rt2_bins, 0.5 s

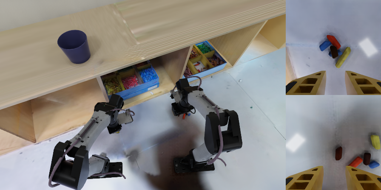R 276 -194 56, 9 3 -100, 28 -96 -1, 25. L 208 166 69, 10 3 -99, -93 -34 -11, 21. Camera -99 31 913, 50 -3 -86, -6 -100 0

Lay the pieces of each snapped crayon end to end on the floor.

0 129 124 111 121 138 124 186 132 126 115 133 141 144 197
